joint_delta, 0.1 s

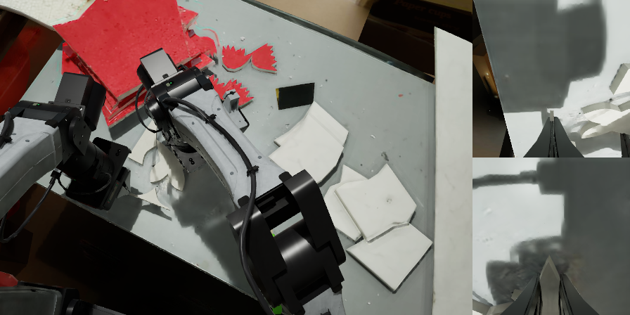R joints 48 142 119 -64 0 89, 332 136 18, 6 5 -100, -65 -76 -7, 17. L joints 8 85 46 -51 13 -76, 225 223 45, 2 -23 -97, 99 -10 5, 1. Camera 63 -24 800, 34 10 -94, 28 -96 0

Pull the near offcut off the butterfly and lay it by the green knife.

R497461495488500496485 L419449481469504469499
